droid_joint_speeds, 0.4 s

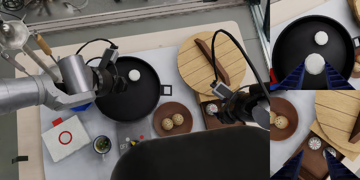R joints 9 -47 6 -118 -48 71 -111, 261 -304 108, 26 22 -94, 64 -76 0, 55. L joints -82 46 -102 -92 -113 -29 -145, 404 38 132, 25 -38 -89, -47 -85 23, 45. Camera 140 26 967, 26 -4 -96, -16 -99 0

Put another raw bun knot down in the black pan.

[0.00, 0.00, 0.00, 0.00, 0.00, 0.00, 0.00, 0.46, 0.22, -0.06, 0.34, -0.01, -0.48, -0.43, -0.06, 1.00]
